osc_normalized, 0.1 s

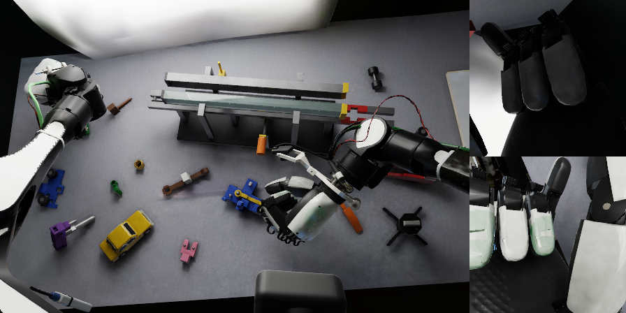R 283 52 73, 10 33 -94, 95 -31 0, 24, tips 48 98 68, 50 50 73, 23 76 8, 36 74 -7, 49 74 -22. L 518 482 55, 61 -20 -77, 31 95 0, 24, tips 27 -104 63, 26 -55 66, 13 -81 3, 28 -79 -10, 44 -78 -23. Camera 142 22 852, 28 12 -95, 7 -99 -11

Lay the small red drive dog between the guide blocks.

[0.000, 0.000, 0.000, 0.000, 0.000, 0.000, 0.35, 0.000, 0.000, 0.000, 0.000, 0.000, 0.000, 0.000, 0.000, 0.000, 0.000, 0.000, 0.000, 0.000, 0.000, 0.000, 0.001, 0.000, -0.004, -0.004, 0.002, 0.001, 1.00, 0.001, 0.017, -0.004, -0.001, -0.010, -0.003, 0.000, 0.000, 0.000, 0.000, 0.000, 0.000, 0.000, 0.000, 0.000]
